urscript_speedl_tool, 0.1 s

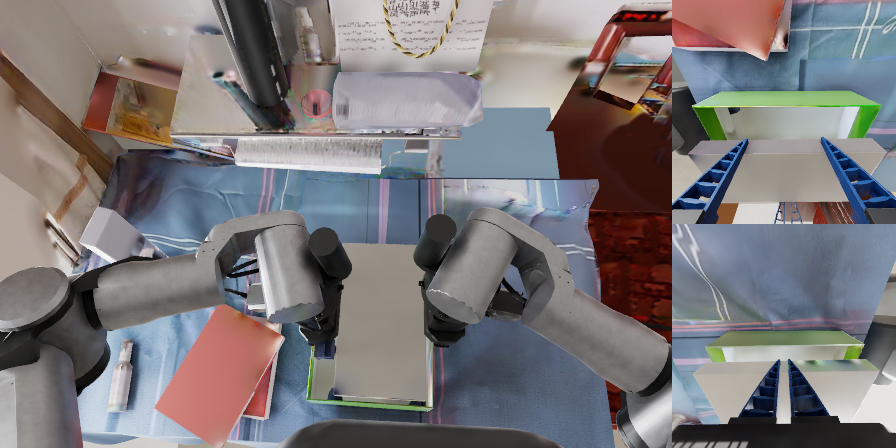R 84 817 180, -9 100 0, -6 0 -100, 11. L -68 819 186, 9 100 -1, 6 0 100, 101. Camera 935, -8 92 39, 100 8 0

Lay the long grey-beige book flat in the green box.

speedl(in_tool([-0.013, -0.005, 0.003, 0.00, 0.00, 0.00]), a=5) # right
rq_move(227) # right
speedl(in_tool([0.014, 0.001, -0.003, 0.03, 0.03, -0.04]), a=5) # left
rq_move(0) # left
